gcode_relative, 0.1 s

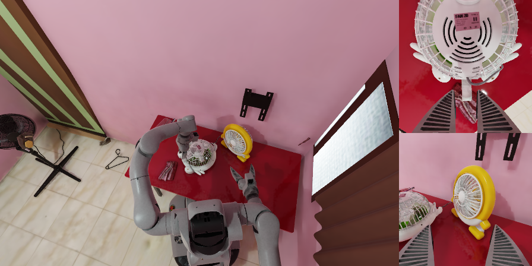R 349 -264 175, 92 0 -40, 1 -100 3, 119. L 500 105 139, -5 17 -98, -94 -33 -1, 42. Camera -181 22 1410, 55 -4 -83, -11 -99 -3

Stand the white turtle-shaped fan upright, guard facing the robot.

T2 G91 G1 X1.2 Y-0.2 Z-1.3 A0.0 B-0.2 C-0.1 S43.5
